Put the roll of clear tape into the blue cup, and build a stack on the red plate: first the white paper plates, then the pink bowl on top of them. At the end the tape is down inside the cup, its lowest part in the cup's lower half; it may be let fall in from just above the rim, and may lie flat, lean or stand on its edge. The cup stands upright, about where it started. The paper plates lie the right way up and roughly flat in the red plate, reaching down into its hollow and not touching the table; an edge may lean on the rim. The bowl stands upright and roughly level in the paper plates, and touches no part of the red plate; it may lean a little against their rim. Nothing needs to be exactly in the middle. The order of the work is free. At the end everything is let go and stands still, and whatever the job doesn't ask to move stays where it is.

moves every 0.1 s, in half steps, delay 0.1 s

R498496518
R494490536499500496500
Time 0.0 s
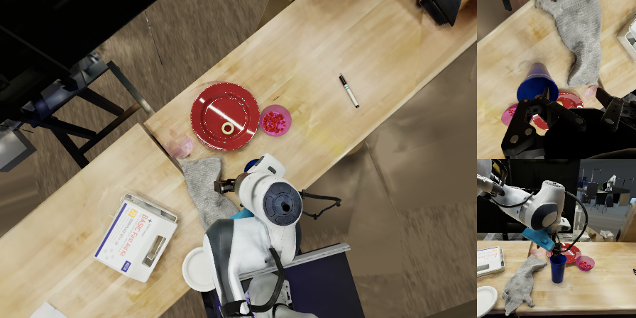C586 R499690248478597511403480489094e532591130

R487494572497498492492
R481500604494498489492
R477528635490496484481
R476554655486496479487
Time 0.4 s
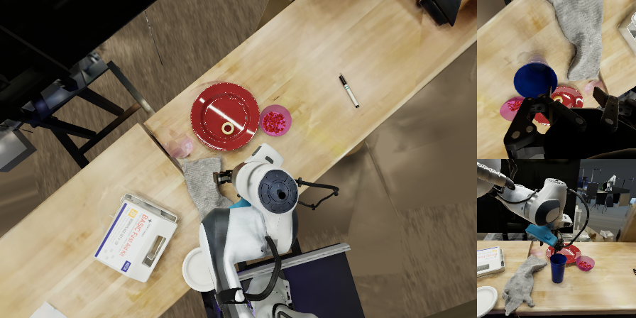C586 R497690261481598511402483488079e528592143

R476582663483496476482
R476600663482498472492
R478602650484498474493
R480598638486498477500
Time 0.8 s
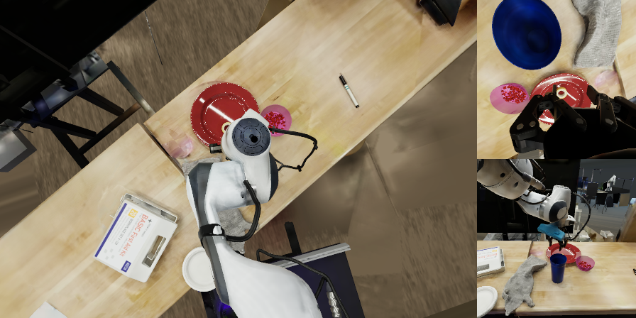C586 R493703281492600505401492487066e521597166

R484580613490498482500
R491566594490500484500
R495544570494500487500
R497530552494502489500
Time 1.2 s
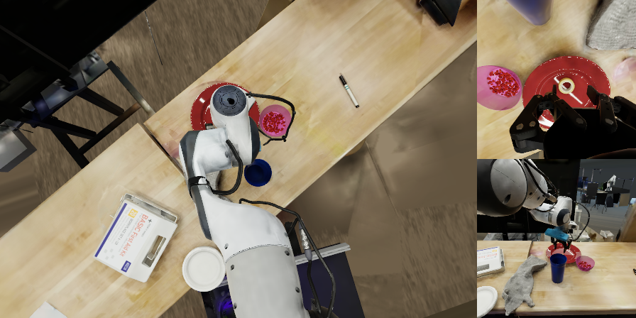C586 R491714293497600501401497485066e515604182

R499512532497502492500
R501500516498502494500
R504494505
R504490501
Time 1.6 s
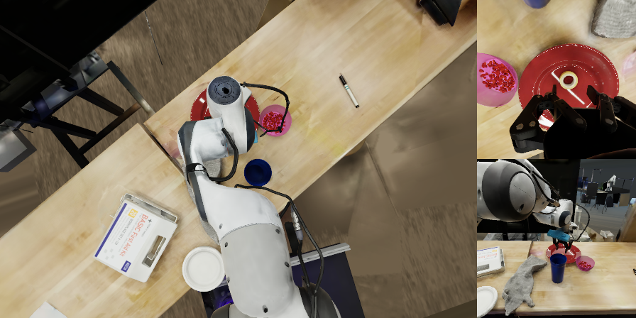C586 R491717297498600501401498485066e514608187

R506490498498502494500
R506492498496502495500
R504494499
R502496499
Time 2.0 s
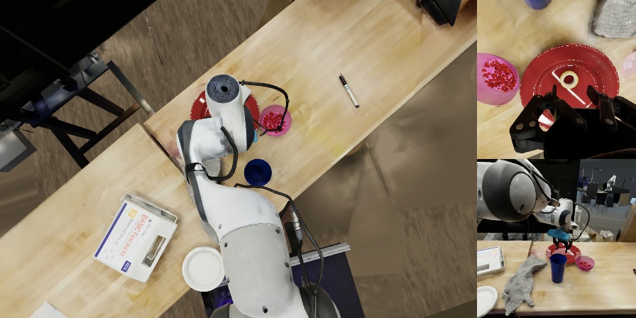C586 R491716297499600500401499486066e514608187

hold
hold
R500504500
hold
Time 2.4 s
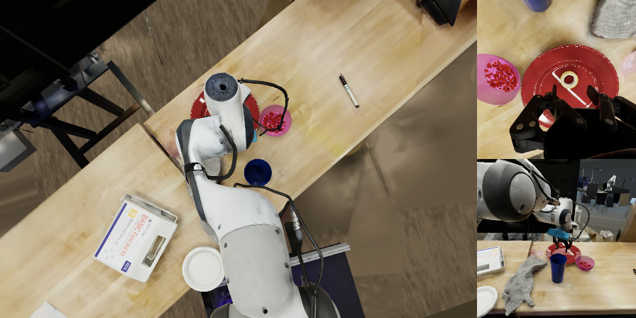C586 R491716297500600499401500486066e514608187

hold
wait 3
R499520498
R498544494
R498558494
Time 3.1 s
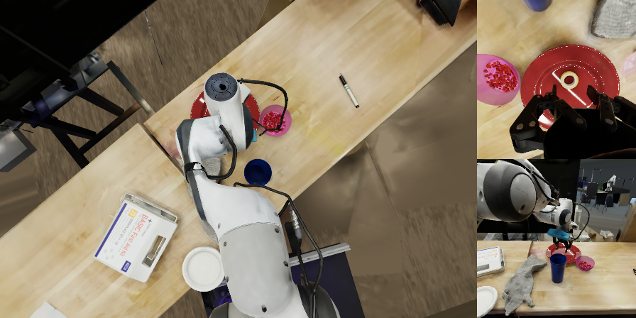C586 R491718297501600498401500486066e513610189

R497568497
R498560501
R498548501507500502500
R498530501507500502500
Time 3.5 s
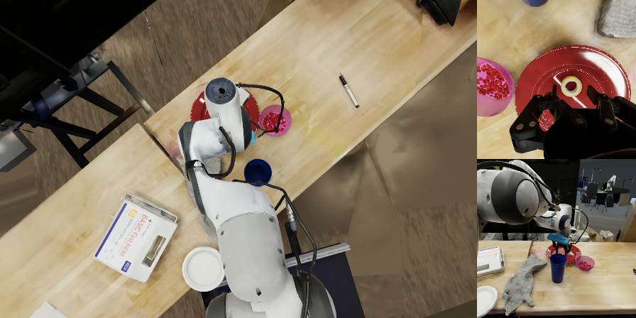C586 R491727296501600497401501486066e512612191

R497518499505500502500
R497508499505500502500
R498504501505500502500
R498504501505500502500
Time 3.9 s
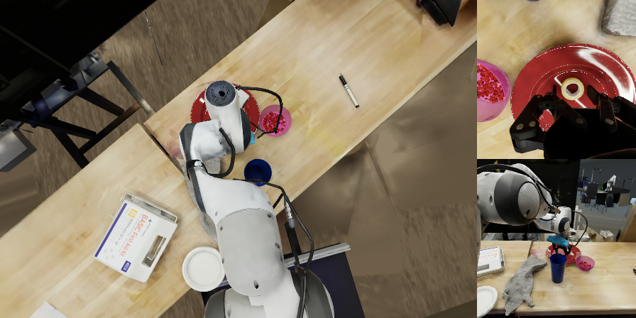C586 R491728296501600497401501486066e512612191

R498504501505500502500
R498504501505500502500
R497504499
R499502496
R498498494
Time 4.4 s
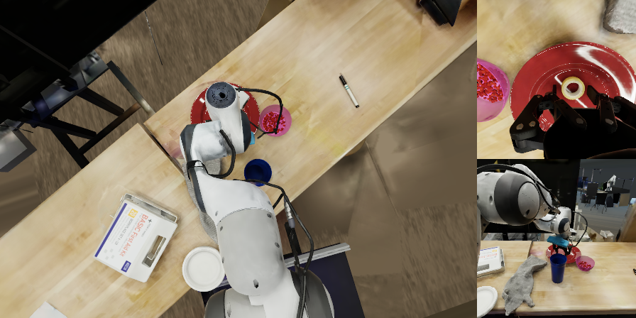C586 R491729297501600500401501486066e512612191

R498496494
R498494494
R498492494
R499492496
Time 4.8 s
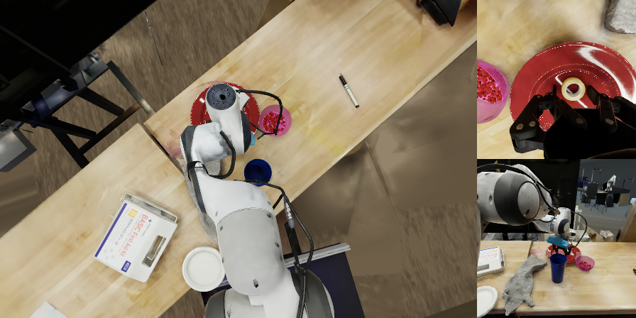C586 R491729297501600500401501486066e512612191

R499494496
hold
hold
hold
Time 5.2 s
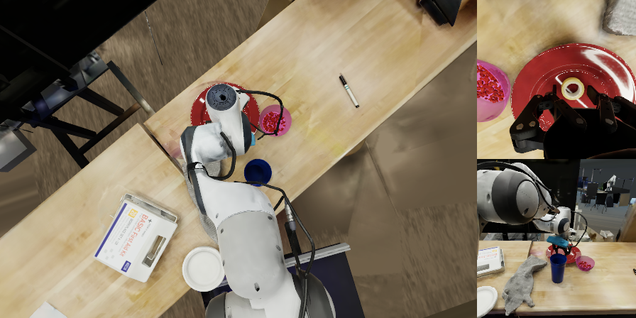C586 R491728296501600500401501486066e512611190

hold
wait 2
R498502501501500502460
R499500503500500500460
R501500502500500500460
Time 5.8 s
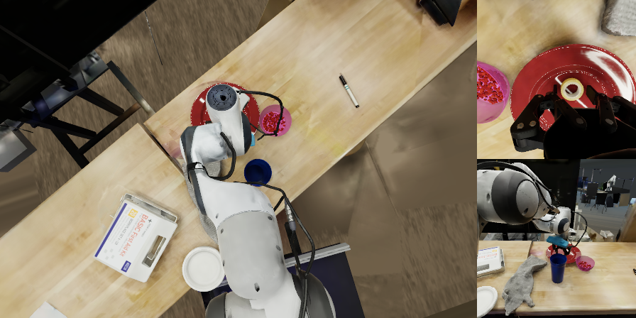C586 R491728296500600500401500486053e512611190

R501500502500500500460
R501502502500500500460
R501502502500500500460
R501480502500500500460
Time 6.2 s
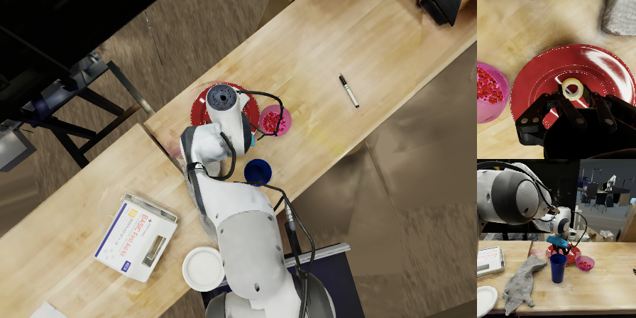C586 R491728296500600500401500486045e512611190

R502460499
R509420488
R518386473
R532352446
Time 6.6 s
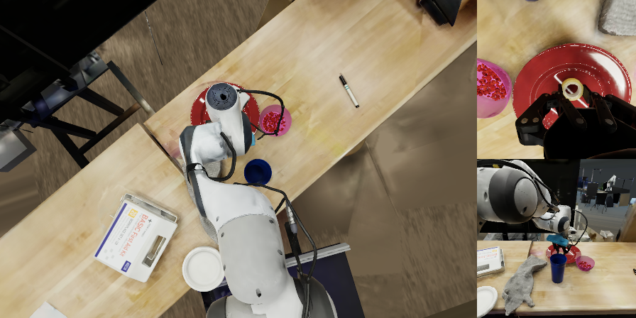C586 R490722296499600501401500486045e513608187

R548334426
R563332402
R574338385
R582368372498498494490
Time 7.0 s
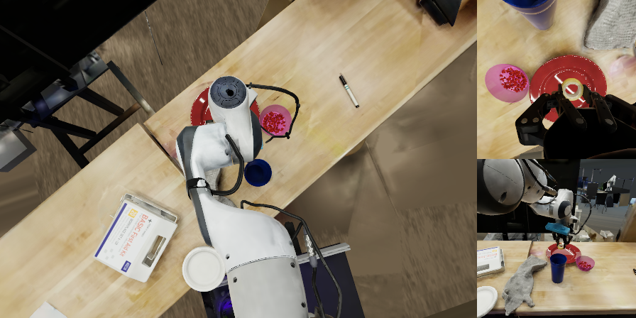C586 R497695286498600501401498487045e519599171

R585396367498498494490
R587446362498498494490
R589484361498498494490
R583514374498496494490
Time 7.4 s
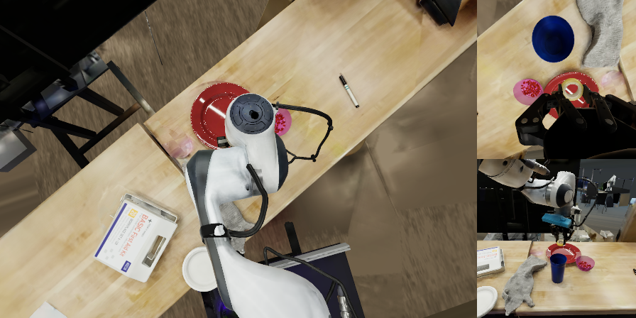C586 R506685271498600500401498487045e525593155

R574530390500496494490
R556530419502498495490
R544526444505498496490
R532514470505498496490
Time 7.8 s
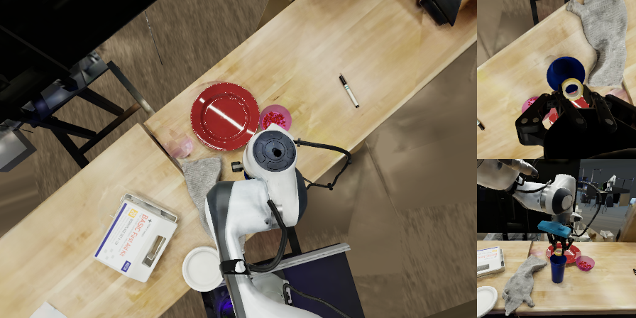C586 R514689255498600498401498487045e529591143

R523504488504498494490
R519498500504498494490
R517496507504498494490
R518496509504498494490
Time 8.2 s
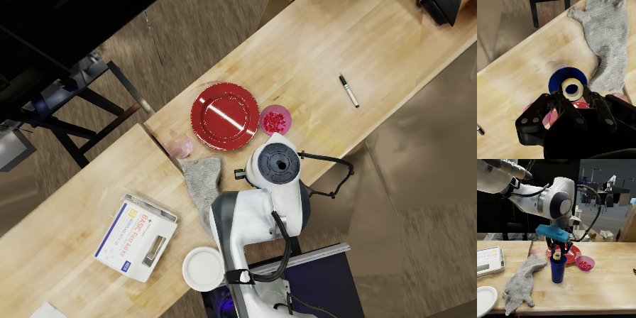C586 R514690253498600498401497487045e530591140

R518496509504498494490
R515496507
R510496505
R505498502
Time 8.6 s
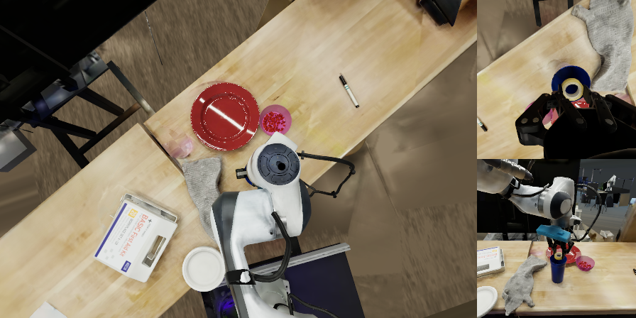C586 R516690254500600500401500486045e530591140

hold
hold
hold
hold
R498500501500500500514
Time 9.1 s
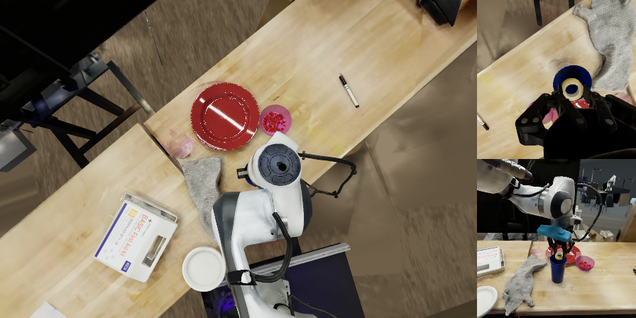C586 R516690254500600500401500486045e530591140

R498500501500502500514
R498500501500502500514
R498500501500502500508
R486494484
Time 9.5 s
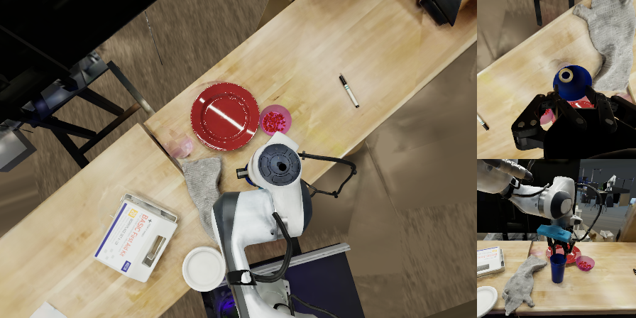C586 R516690254500600500401500486059e531591139

R474488469501500497500
R450488435502498493500
R430488408501498491500
R410498375502496487494
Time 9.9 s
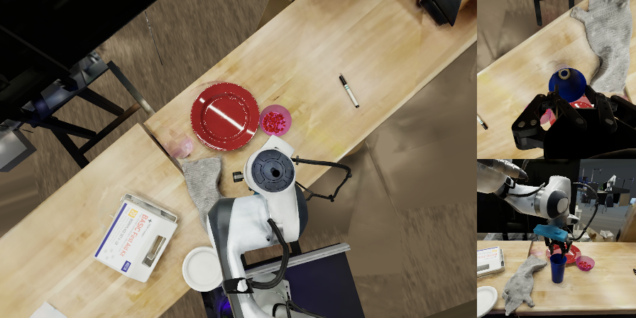C586 R509689248502600501401502484058e531591133

R400506353502496482494
R397516339501496478491
R399520336502496476500
R404524339504496475491
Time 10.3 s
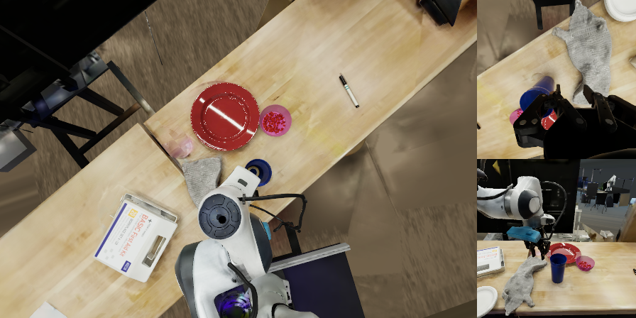C586 R491692227511599503403511480048e533593121

R407526342503494473495
R410530345503494473490
R409530348503496473495
R405532349504496475500
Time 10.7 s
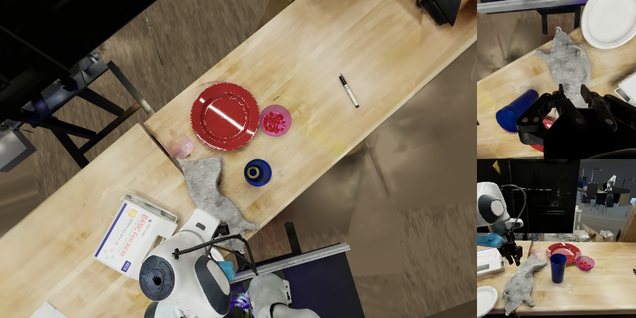C586 R478696208522597508406523476037e534595114

R400534346502498476500
R398538347500498477500
R397542345498498477500
R401546356495500480500
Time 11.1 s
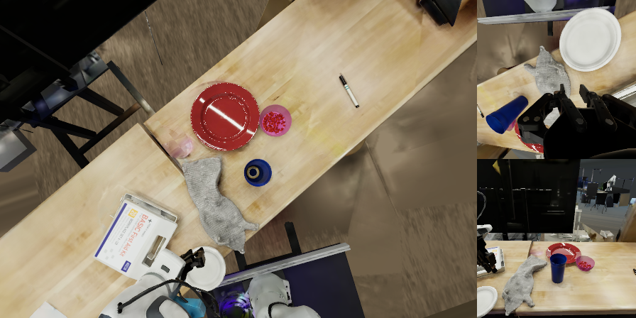C586 R464702187532593515410535474037e533595112

R404548364493500481500
R419550384490502484500
R433550398488504485500
R452544422487506488500
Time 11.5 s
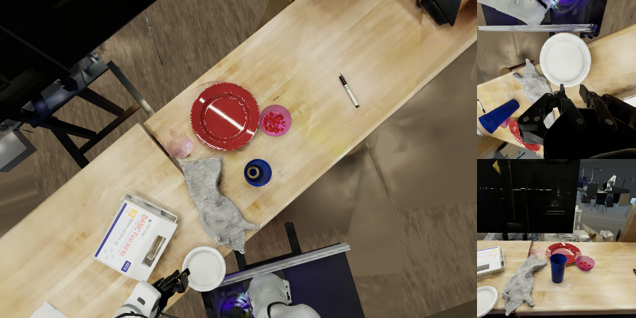C586 R453710170538591519413542472037e527594117

R464538440488506489500
R475524460489504493500
R481512475492504494500
R483502483494504496500
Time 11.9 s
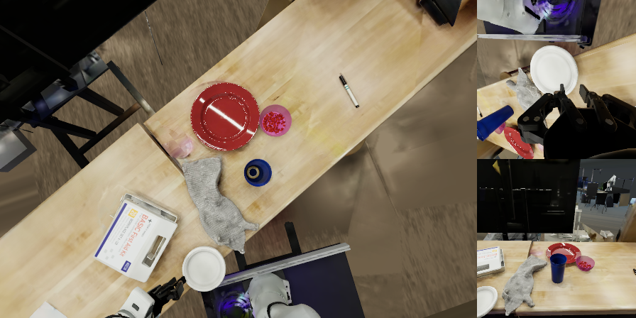C586 R451714165540590516414543472037e522593121

R485498486495502498500
R485496488
R487498488
R490498489
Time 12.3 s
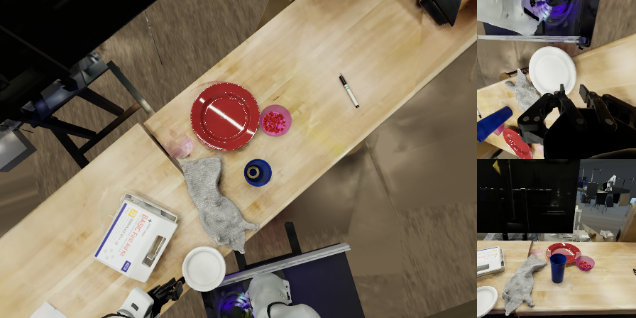C586 R450714164540590515414543472037e521592123

R494498489496502495500
R498498494
hold
hold
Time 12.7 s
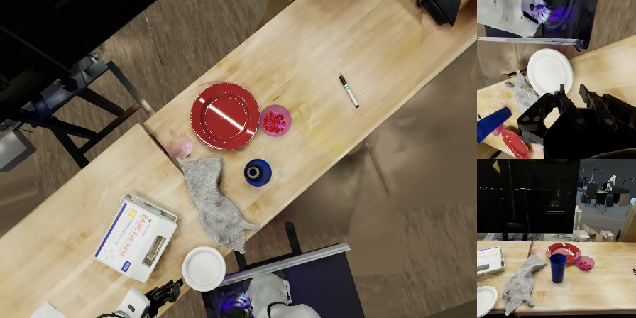C586 R448714163542590513415544472037e520592124

R503500503
R505498502
R503498501
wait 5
R510524503
R517548505
R523562505
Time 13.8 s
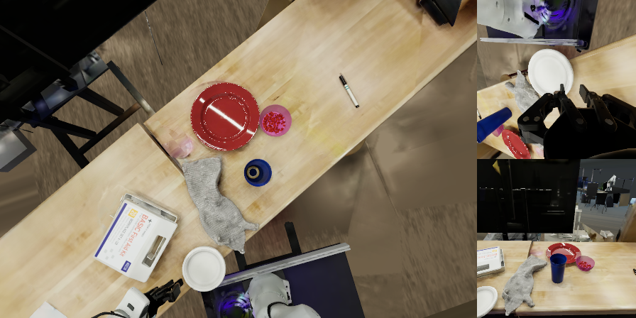C586 R450715163543589514415545472037e519592125

R522572507
R517566505
R510556505
R503542503
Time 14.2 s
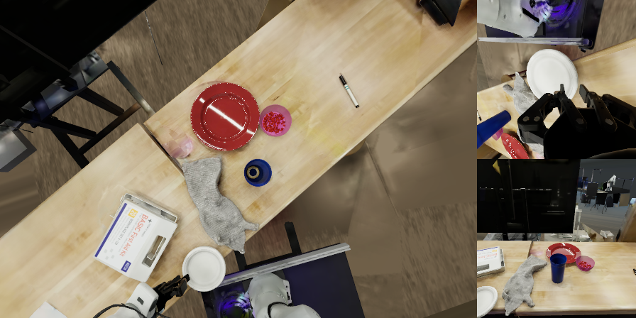C586 R454722164544589514416546472037e517592127

R498532501
R496524499500500506500
R496520499500500506500
R496518499
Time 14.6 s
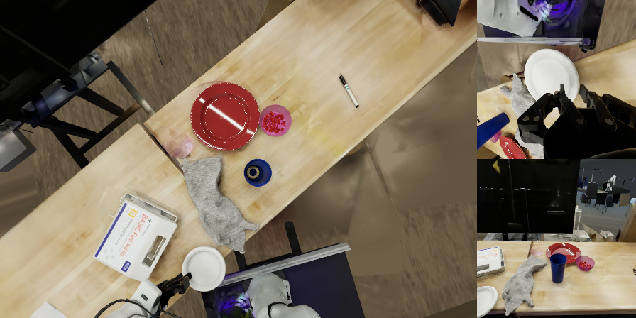C586 R454724165544589514415546473037e517592128

R496518499
R496516499
R496514499
R498510501
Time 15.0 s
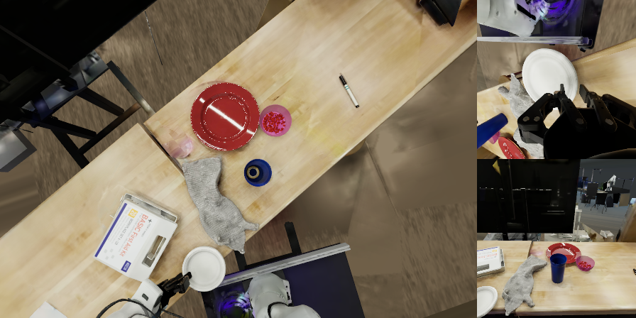C586 R454725165542590514415544473037e517592128

R498506501
hold
hold
hold
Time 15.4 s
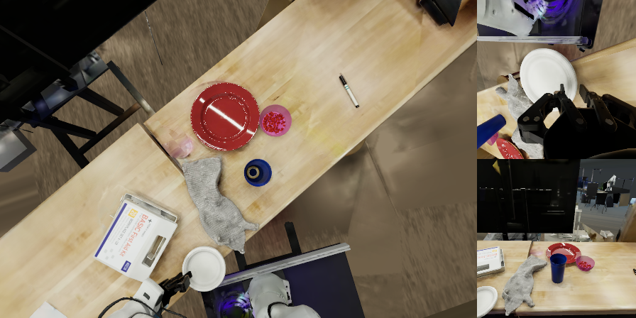C586 R453726165541590514414544472037e516592128

hold
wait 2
R497498499500500500463
R497498499500500500463
R497498499500500500465
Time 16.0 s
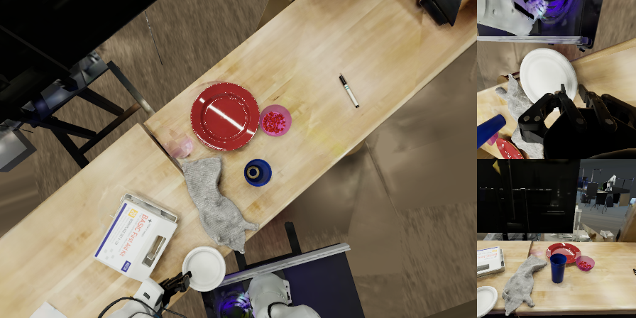C586 R454726165541590514414544473025e516592128

R497498499500500500475
R497498499500500500480
R497498499500500500481
R500476500500500500481
R500456500
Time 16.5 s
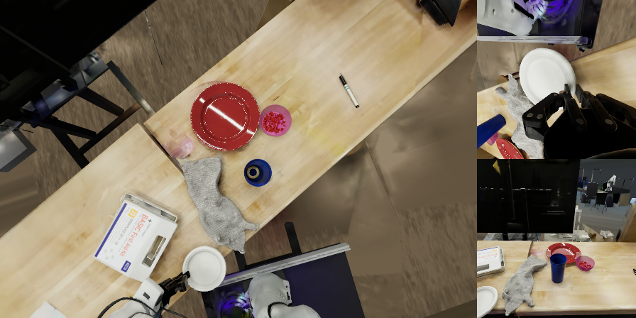C586 R453726165541590514414543473019e517592128

R503420514
R510386528
R516376564
R520376595
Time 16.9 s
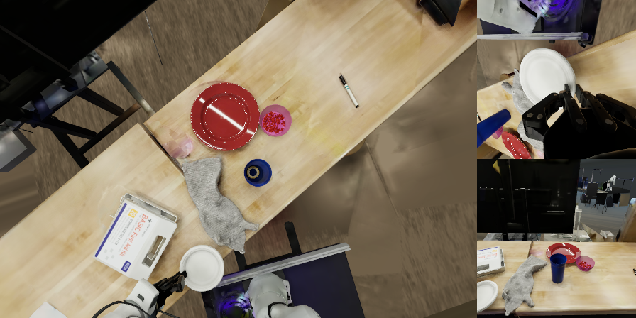C586 R452713172541590516414544474019e520592125

R526404629494498500490
R529428655493498498490
R533456673492498496490
R532476677492498494490
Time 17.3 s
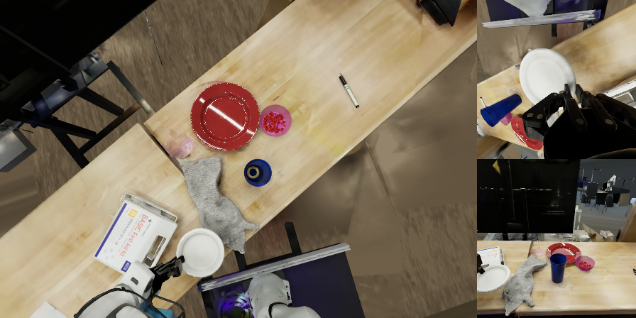C586 R455702195540590517413543475019e520592127

R524490678492498494490
R516498679490496497490
R508500681491496499490
R505498685492496501490
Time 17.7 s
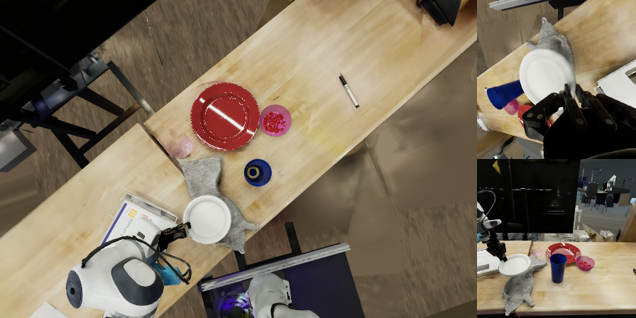C586 R460701222542589516414545475019e516592141

R504496687492496501490
R504494689492496501490
R511498689494496500490
R517502689493496498490
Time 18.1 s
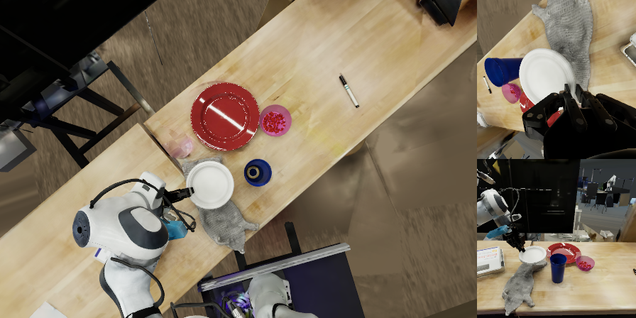C586 R462700250541590516414544475019e512595159

R525510686493496498490
R530516684493496498490
R538526682492496496490
R542534680492498496490
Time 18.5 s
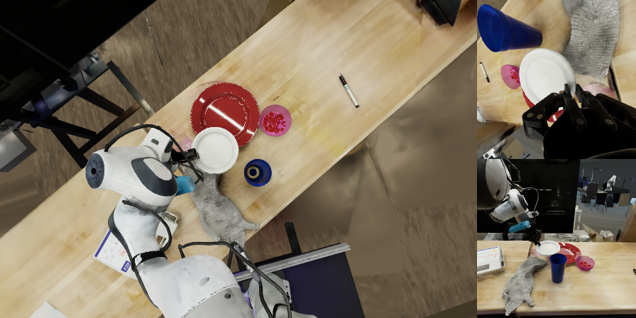C586 R468703278540590516413543475019e510603177

R540548664492498496490
R539558647492498496490
R528568611492496496490
R518572583492496496490
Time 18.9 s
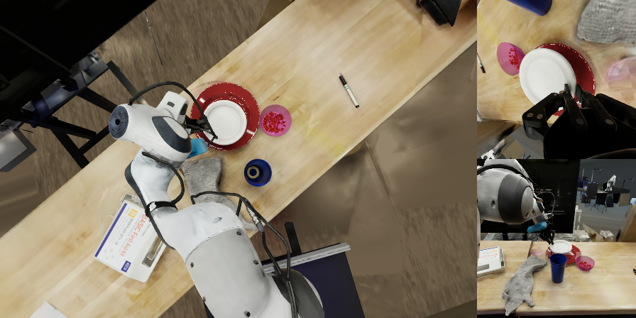C586 R474711297540590515413543475019e509612190

R506560549494494496490
R499546528497494497490
R496522514499494496490
R496502508499494498490
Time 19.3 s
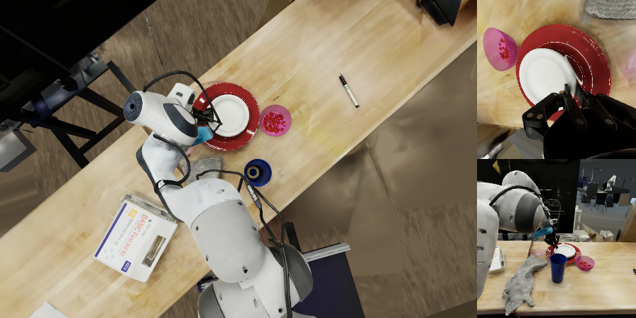C586 R475721302541590513413543474019e507620198

R498490505
R499486503
R499488503
R500490500
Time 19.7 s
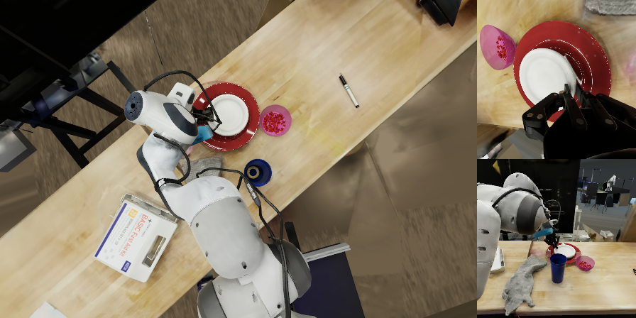C586 R475721303541590513413543474020e507621198

R500490500
R501492497
R503494497
R502494495
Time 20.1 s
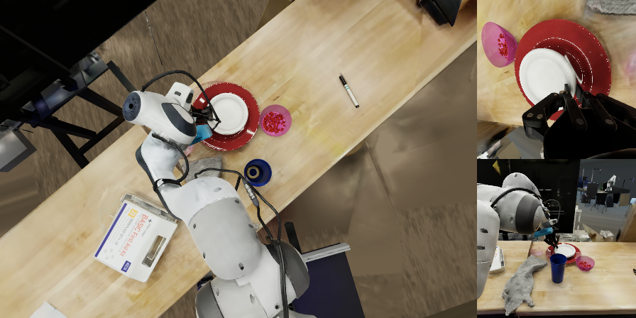C586 R474720303542590514415544472020e506621198

R502496495
R502496493
R500498494
R499500492
